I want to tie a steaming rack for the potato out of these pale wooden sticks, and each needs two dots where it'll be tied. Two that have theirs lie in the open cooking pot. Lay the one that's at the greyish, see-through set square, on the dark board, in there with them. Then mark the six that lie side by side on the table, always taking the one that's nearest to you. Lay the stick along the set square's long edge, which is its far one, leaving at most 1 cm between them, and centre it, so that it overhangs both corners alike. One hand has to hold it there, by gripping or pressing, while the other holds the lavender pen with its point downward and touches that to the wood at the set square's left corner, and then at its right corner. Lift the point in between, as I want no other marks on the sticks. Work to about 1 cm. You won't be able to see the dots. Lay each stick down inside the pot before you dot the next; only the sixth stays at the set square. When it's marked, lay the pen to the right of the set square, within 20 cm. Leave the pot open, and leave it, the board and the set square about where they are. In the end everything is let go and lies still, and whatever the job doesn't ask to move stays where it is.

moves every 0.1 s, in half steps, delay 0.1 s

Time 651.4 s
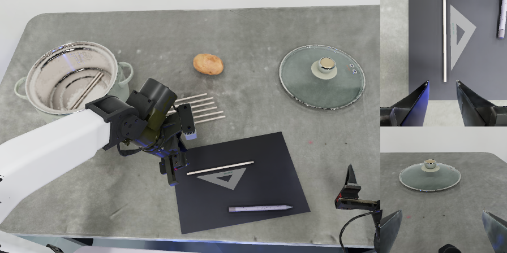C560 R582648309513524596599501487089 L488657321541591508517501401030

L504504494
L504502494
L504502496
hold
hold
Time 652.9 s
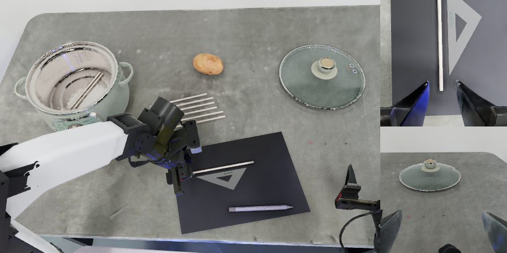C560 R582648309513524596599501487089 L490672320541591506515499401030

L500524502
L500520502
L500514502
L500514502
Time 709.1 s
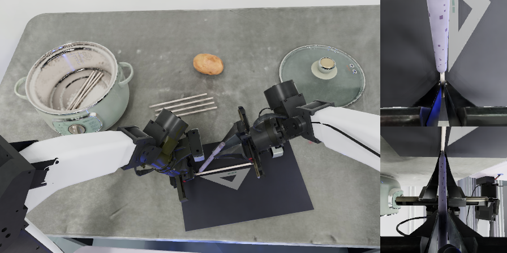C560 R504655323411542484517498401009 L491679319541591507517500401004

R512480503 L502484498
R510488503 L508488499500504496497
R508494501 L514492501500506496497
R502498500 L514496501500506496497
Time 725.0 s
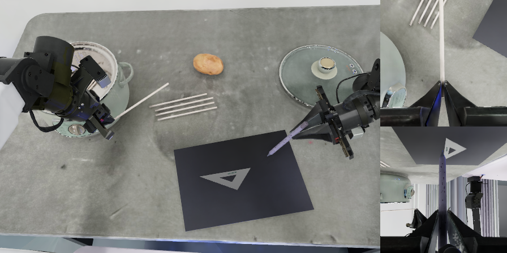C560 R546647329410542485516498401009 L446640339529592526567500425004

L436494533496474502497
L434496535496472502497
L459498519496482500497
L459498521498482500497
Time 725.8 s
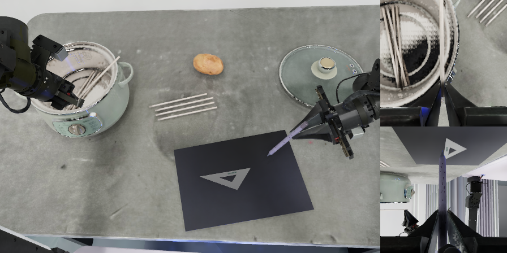C560 R546647329410542485516499401009 L424638352518593532587500451004

L456504523498472502497
L458516523488484505497
L450528530478492508497
L455530519478494508497
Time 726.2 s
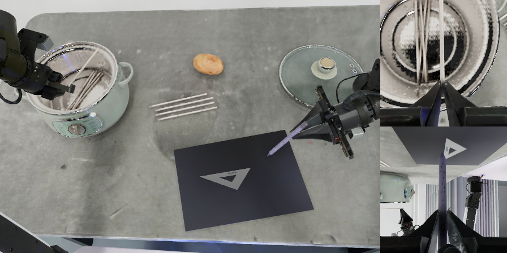C560 R546647329410542485516499401009 L414641358511595529593500464004

L480544501477498510497
L498552494475500510497
L501560492473500510497
L500538494480500507497
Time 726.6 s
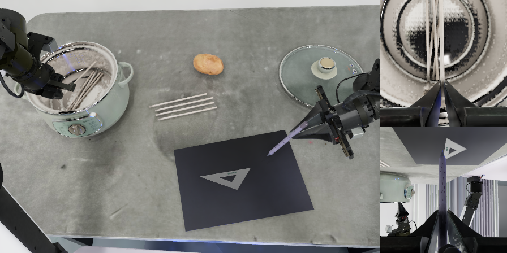C560 R546647329410542485516499401009 L412650359506599515594500465004

L498528494486500505497
L498528494488500505497
L500530494488500503497
L500526496490500503497
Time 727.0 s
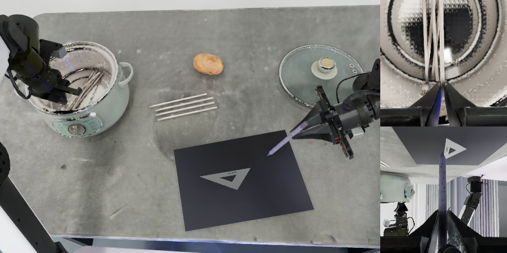C560 R546647329410542485516499401009 L412655359504600509593500464004

L500522496490500503497
L500520494490500505497
L499522492490500505497
L499524492490498503497
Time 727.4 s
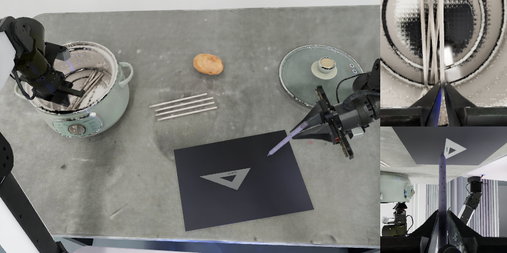C560 R546647329410542485516499401009 L412657359502600506593500464004

L499522492490498503497
L500516494492500503497
L500508494494500502497
L500506494
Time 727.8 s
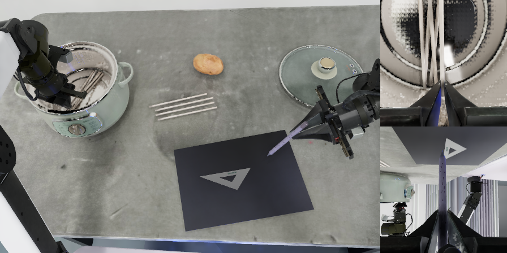C560 R546647329410542485516499401009 L412659359502600504594500465004

L499506492
L499506492
L499506492
L500506494
L500504496
L500502496
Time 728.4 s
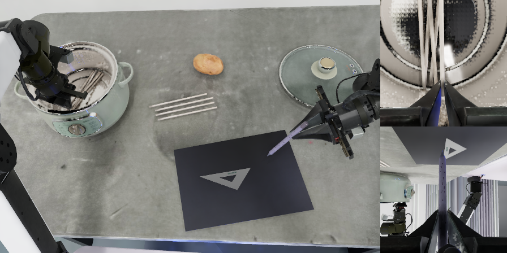C560 R546647329410542485516499401009 L412660359501600503594500465004

L500502496
hold
hold
hold
hold
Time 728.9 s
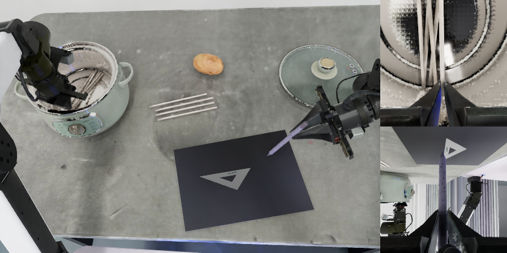C560 R546647329410542485516499401009 L412660358501600502594500465004

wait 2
L500498502502500500514
L500498502502500500512
L500498504502500500508
L502496504
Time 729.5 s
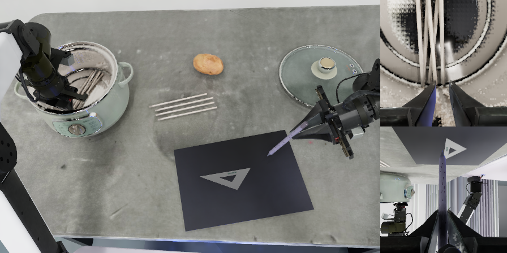C560 R546647329410542485516499401009 L412660358500600501594500465015

L502496504
L502498504
L502468504510500495500
L502440504516500493500
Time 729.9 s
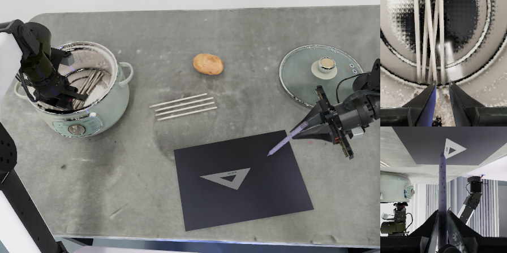C560 R546647329410542485516499401009 L412659358501600503594500465015

L502412500525504490500
L506404496531508488500
L534428498529512488500
L560460502523514488500
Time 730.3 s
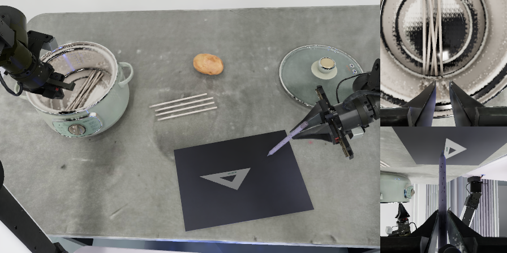C560 R546647329410542485516499401009 L414642358508597521593501463015

L560482504515514491500
L561488508510522493500
L567492509508532495500
L549496507504526496500
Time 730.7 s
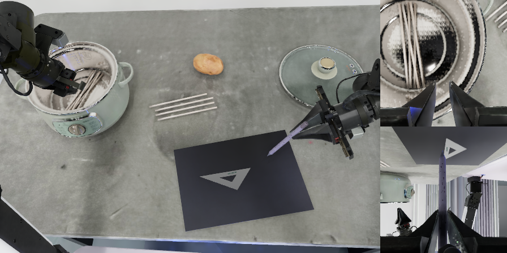C560 R546647329410542485516499401009 L427639358516595526587499450015

L549500509504524496500
L561502508504528498500
L571502509504530496500
L571502511504528496500
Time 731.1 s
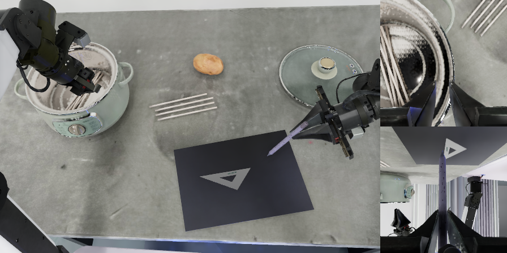C560 R546647329410542485516499401009 L438640359523594524577498436015

L571504511504528498500
L579506508504530498500
L549502507504520498500
L547506509504520496500
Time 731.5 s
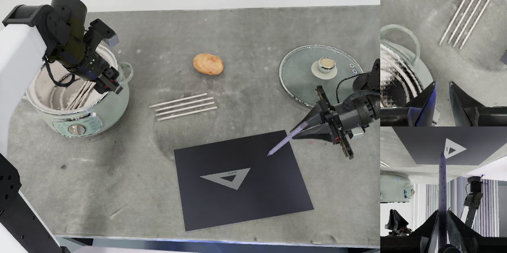C560 R546647329410542485516499401009 L451641360527594521565498424015

L559510510504526496500
L567512507504528496500
L565516507504528496500
L565520511504528496500
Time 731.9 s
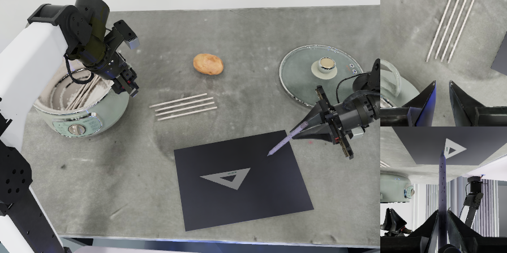C560 R546647329410542485516499401009 L461643361532593518553498415015

L563522510504526496500
L559532506504522498500
L557542508504520498500
L559552508504522498500
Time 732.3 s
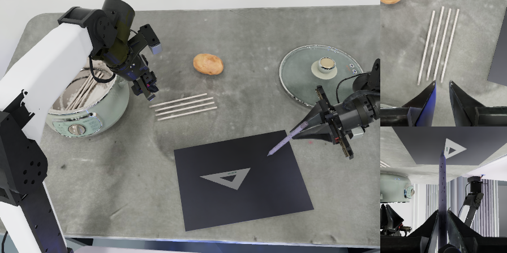C560 R546647329410542485516499401009 L473649362535592514540498408015

L538538505502516498500
L530542506502516496500
L530552506504518496500
L532558504502520496500
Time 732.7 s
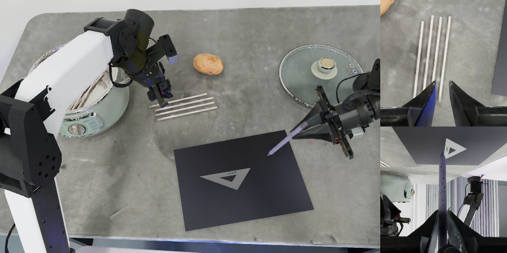C560 R546647329410542485516499401009 L480658363538592511531498405015

L530546504502518496500
L518536505504512498500
L510532501502508498500
L506528502502506498500
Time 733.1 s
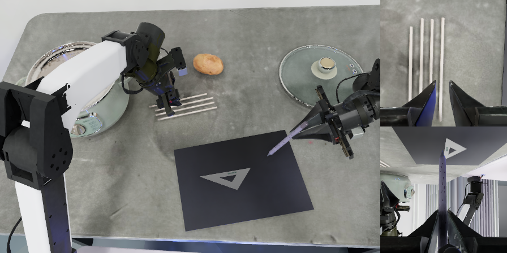C560 R546647329410542485516499401009 L483666363539592508523499403015

L506526502
L504522502
L504518500500504498500
L506518500
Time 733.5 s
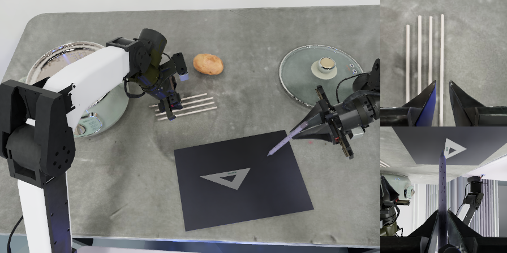C560 R546647329410542485516499401009 L484669364540591508522499402015

L506520500500506498500
L504518500
L504510500
L504504500
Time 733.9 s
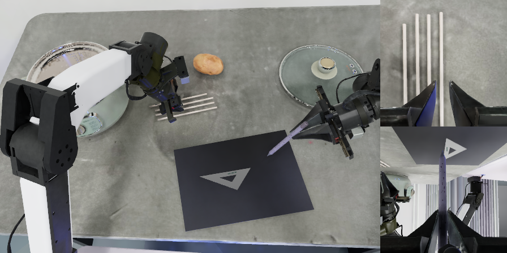C560 R546647329410542485516499401009 L484672364540591508520499402015

L502504500
L502504500
L502504500
hold
hold
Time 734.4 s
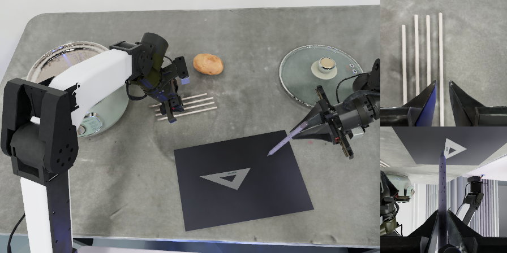C560 R546647329410542485516499401009 L484672364540591507520499402015

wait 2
L506512500
L510522501
L512524501
L510518501
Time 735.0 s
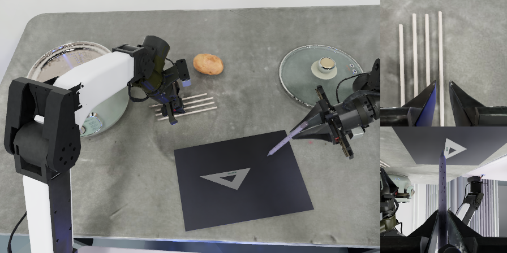C560 R546647329410542485516499401009 L485676364541591507519499402015

L508514501
L504514500
L504514500
L502508500
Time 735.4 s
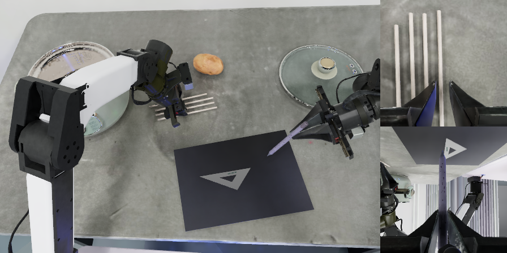C560 R546647329410542485516499401009 L486678364541591507519499402015

L502508500
L502510500
L502508500
hold
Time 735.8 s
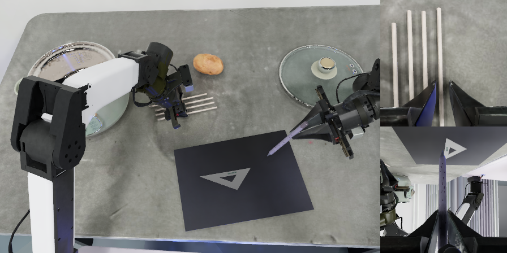C560 R546647329410542485516499401009 L486680364541591507519499402015

hold
hold
L502500500500498502485
L500500500500498502485
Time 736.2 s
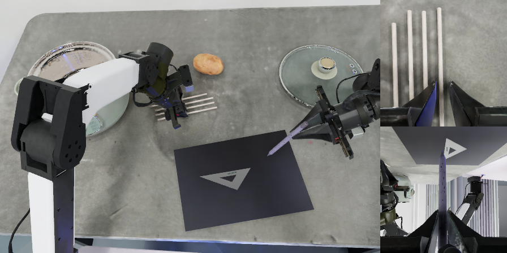C560 R546647329410542485516499401009 L487680364541591507519499402004

hold
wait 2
L498494500
L498484500
L505468488
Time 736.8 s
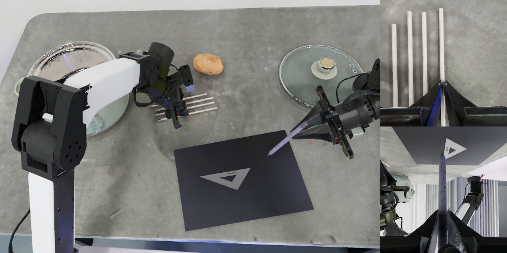C560 R546647329410542485516499401009 L486680364540591507520499402004

L514454475
L529458456
L536474441500502498497
L534484445
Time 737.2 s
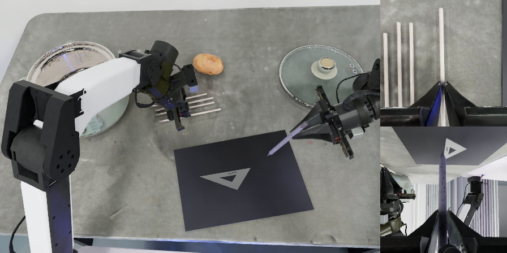C560 R546647329410542485516499401009 L491673354539592506518499402004

L534486449502502496497
L536488447
L536488449502502498497
L536490449504502498497
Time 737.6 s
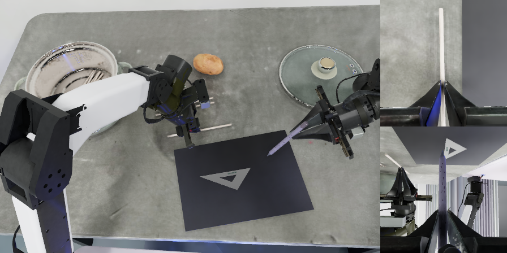C560 R546647329410542485516499401009 L497673344539592505517498401004

L536492445504502498497
L536490449
L537492451502502496497
L533496456
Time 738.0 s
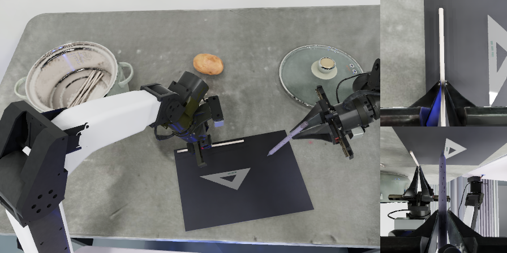C560 R546647329410542485516499401009 L503673333539592505515499401004

L529498458
L522494474
L517500485
L515508489
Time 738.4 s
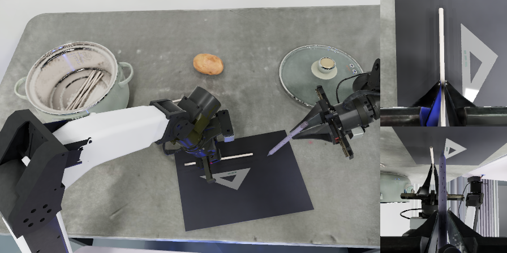C560 R546647329410542485516499401009 L507674326539592504515499401004

L513510489
L514508493
L510502497
L506504502
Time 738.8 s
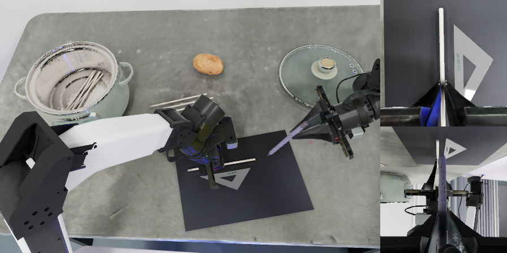C560 R546647329410542485516499401009 L508676323540592505515499401004

L504508504
L504508504
L504504504
L504504506
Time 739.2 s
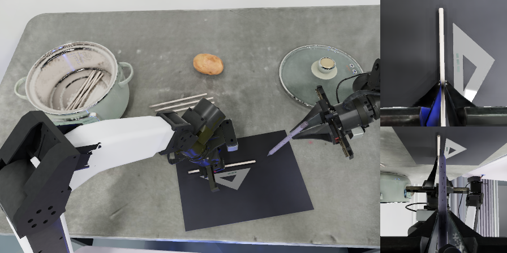C560 R546647329410542485516499401009 L508678323540592505515499401004

L504504504
L504502504
L502500504
L502498504
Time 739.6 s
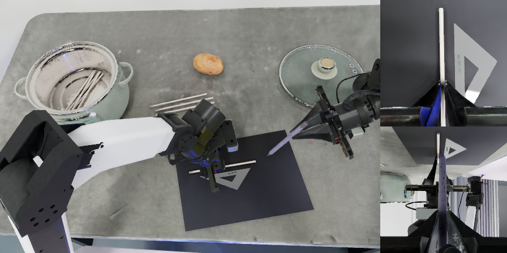C560 R546647329410542485516499401009 L509679323540591505515499401004

hold
hold
L500498502502502498514
L500498502502502498509
L502498502500502498505
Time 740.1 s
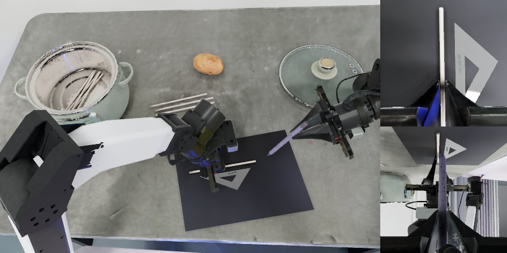C560 R546647329410542485516499401009 L509679323541591505515499401013

hold
hold
hold
L502492500
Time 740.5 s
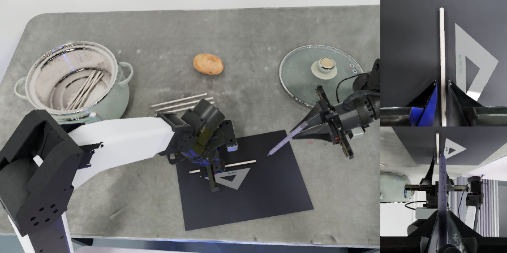C560 R546647329410542485516499401009 L509679324541591505514499401013

L500484500
L480484495500498500500
L457486491500496500500
L445492490
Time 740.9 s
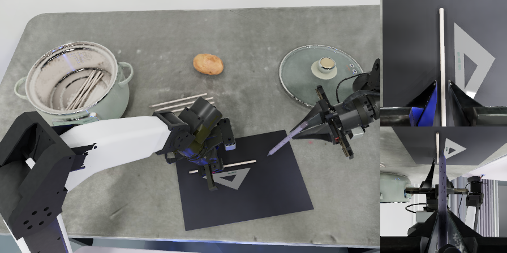C560 R546647329410542485516499401009 L505677323541591506516499401013

L449496490
L457498491
L469498492
L476500496
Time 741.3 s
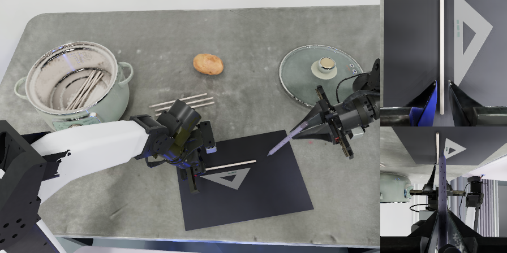C560 R546647329410542485516499401009 L496676321540591506516499401013

L480502495
L484502497
L488502497
L490500497
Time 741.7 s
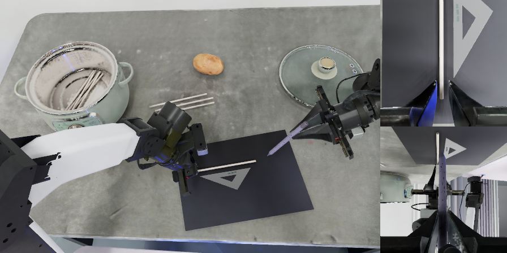C560 R546647329410542485516499401009 L492677321540591506516499401013

L494504498
L498508500
L500508500
L500508498
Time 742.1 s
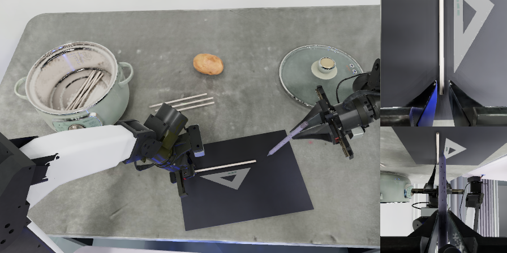C560 R546647329410542485516499401009 L491679321540591506516499401013

L500504500
hold
hold
hold
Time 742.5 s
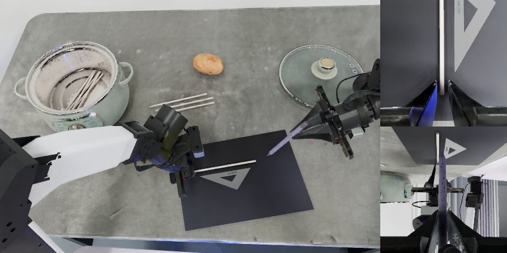C560 R546647329410542485516499401009 L491679321541591506516499401013

hold
L500502498500500500487
L500502498500500500487
hold
hold
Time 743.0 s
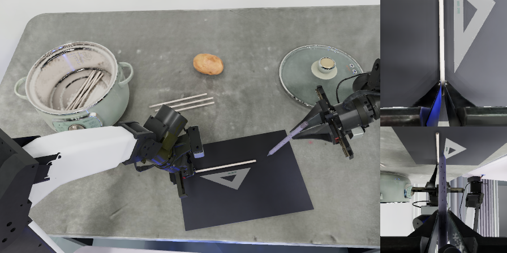C560 R546647329410542485516499401009 L491679321541591506516499401004

R482500497 L500496500
R462500495 L500490500502500496497
R437502494 L502488498
R429504495 L504490498
R425506495 L504492498
